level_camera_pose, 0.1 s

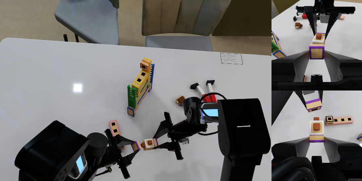R 79 892 304, -72 68 -14, -20 -1 98, 31. L 3 865 280, 76 51 41, 42 11 -90, 31. Camera 1023, 1 86 50, 100 -1 0
R520723326428568486480499598031 L501716320576551541542511410031

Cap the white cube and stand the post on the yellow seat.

R520723326428568486480499598000 L501717320576551542542511410000
